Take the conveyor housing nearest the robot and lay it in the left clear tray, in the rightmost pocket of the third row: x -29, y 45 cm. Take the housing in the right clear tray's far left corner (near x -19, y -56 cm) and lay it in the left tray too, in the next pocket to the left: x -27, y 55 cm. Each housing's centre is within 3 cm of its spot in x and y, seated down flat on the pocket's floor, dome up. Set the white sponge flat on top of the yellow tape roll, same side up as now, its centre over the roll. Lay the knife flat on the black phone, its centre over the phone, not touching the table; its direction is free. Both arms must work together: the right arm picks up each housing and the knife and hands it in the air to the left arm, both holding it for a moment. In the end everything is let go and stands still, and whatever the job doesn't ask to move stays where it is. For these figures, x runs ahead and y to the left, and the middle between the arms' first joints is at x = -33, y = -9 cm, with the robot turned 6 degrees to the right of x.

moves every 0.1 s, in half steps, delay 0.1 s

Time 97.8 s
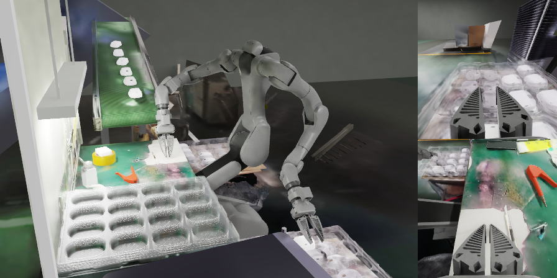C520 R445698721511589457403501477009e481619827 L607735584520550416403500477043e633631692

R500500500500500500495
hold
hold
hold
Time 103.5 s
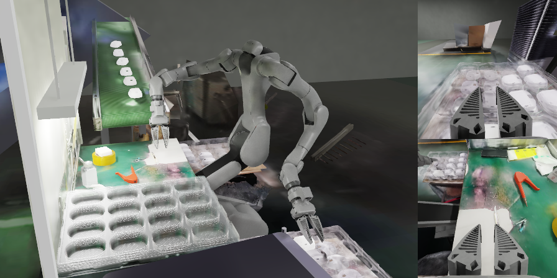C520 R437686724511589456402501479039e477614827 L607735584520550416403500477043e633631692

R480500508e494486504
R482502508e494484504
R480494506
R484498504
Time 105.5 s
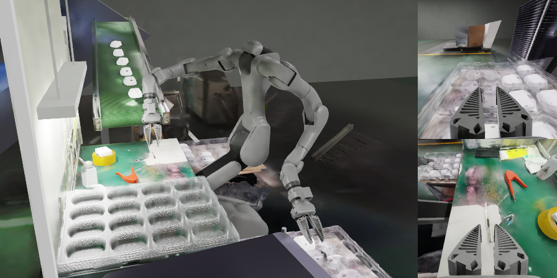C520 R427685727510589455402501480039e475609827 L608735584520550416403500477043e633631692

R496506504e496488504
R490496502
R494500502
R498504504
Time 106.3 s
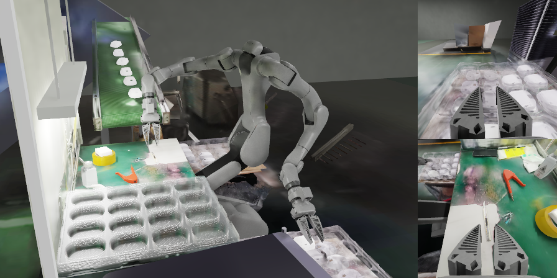C520 R425684728509589455402501481039e474607827 L608735584520550416403500477043e633631692

R504506502
R504506502
R504506502
R504506502
R502504502
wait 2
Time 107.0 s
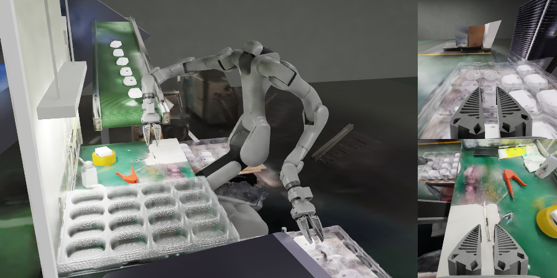C520 R425685728509589456402501481039e474608827 L608735584520550416403500477043e633631692

hold
R498504500
R500508498
R500514496
R502520494
R502526494
R502526494
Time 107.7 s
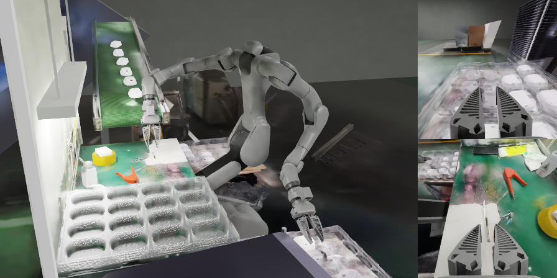C520 R425687727509589456402501481039e474608826 L608735584520550416403500477043e633631692

R504526494
R504526494
R504528494
R504528494500502500500
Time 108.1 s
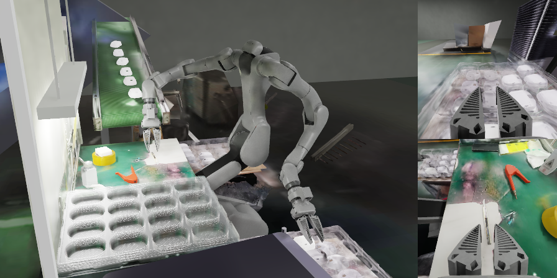C520 R425692726509589456402501481039e474610825 L608735584520550416403500477043e633631692

R504526494
R504524494
R504520496
R502514496
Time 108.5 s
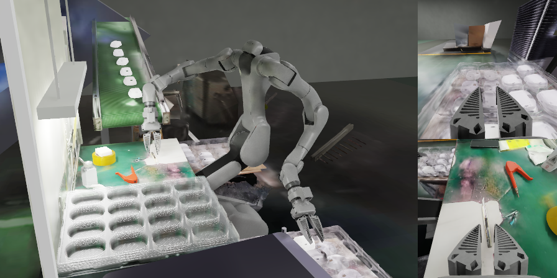C520 R425696725508589456402500482039e475612825 L608735584520550416403500477043e633631692

R502508498
R502504498
hold
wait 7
R500500500500500500495
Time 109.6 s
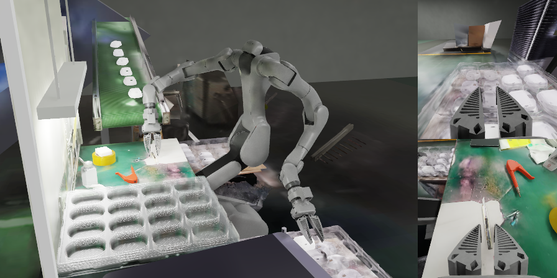C520 R426698725509589456402500482039e475613824 L608735584520550416403500477043e633631692

R500500500500500500495
R500500500500500500492
R500500500500500500492
R500500500500500500492
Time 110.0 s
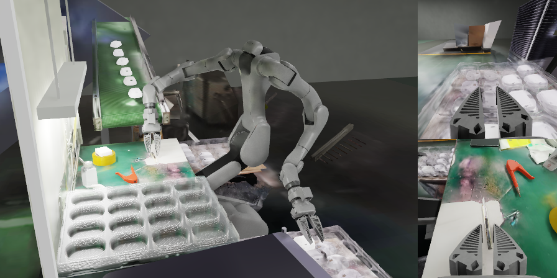C520 R426698725509589456402500482030e475613824 L608735584520550416403500477043e633631692

R500500500500500500492
R500500500500500500492
R500500500500500500492
R500500500500500500493
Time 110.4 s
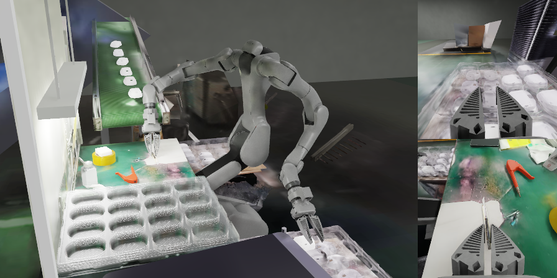C520 R426698725509589456402501482015e475613824 L608735584520550416403500477043e633631692

R500500500500500500494
R500500500500500500495
R500500500500500500495
R500500500500500500495
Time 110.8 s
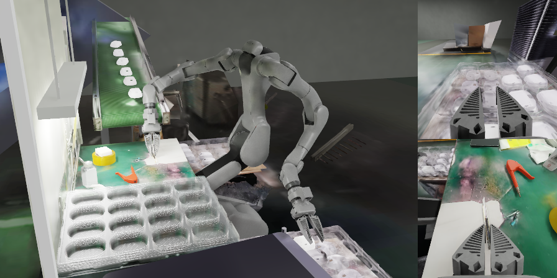C520 R426698725509589456402500482013e475613824 L608735584520550416403500477043e633631692

R500496500500500500506
R500490500
R500478500
R498468502
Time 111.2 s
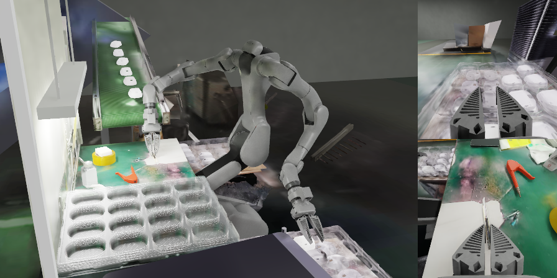C520 R426697725509590456402501482013e475612824 L608735584520550416403500477043e633631692

R496470500
R494468498
R496464498
R496468498
